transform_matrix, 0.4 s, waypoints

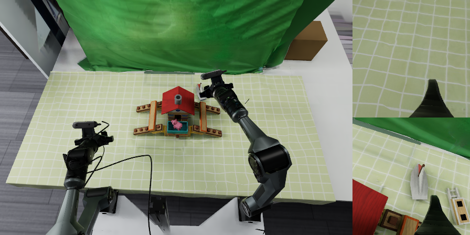R 482 -136 190, 70 12 -70, 31 -94 15, 38. L 238 338 159, 66 10 -74, 16 -99 1, 44. Camera -83 -6 977, 45 3 -89, 5 -100 0
right matrix: 0.644 0.309 0.700 0.482 0.320 -0.940 0.120 -0.136 0.695 0.147 -0.704 0.190; gripper: 0.038
left matrix: 0.730 0.160 0.665 0.238 0.122 -0.987 0.103 0.338 0.673 0.007 -0.740 0.159; gripper: 0.044

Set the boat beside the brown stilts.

right matrix: 0.824 0.301 0.480 0.565 0.264 -0.953 0.146 -0.103 0.502 0.006 -0.865 0.108; gripper: 0.035
left matrix: 0.730 0.160 0.665 0.238 0.123 -0.987 0.102 0.338 0.672 0.007 -0.740 0.159; gripper: 0.045
